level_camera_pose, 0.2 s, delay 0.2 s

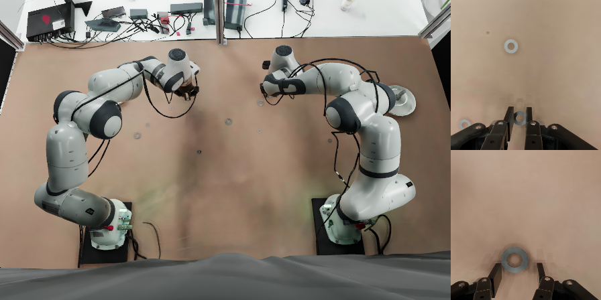R 240 1290 759, 1 100 -2, 100 -1 2, 48. L -205 1263 729, -1 100 1, 100 1 5, 18. Camera 1309, 0 95 33, 100 1 0
R560823440501600498600499502048 L449816432499600501600501505018

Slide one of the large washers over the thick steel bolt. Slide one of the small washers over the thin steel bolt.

R559825442500600500600500502048 L449816432499600501600501505000
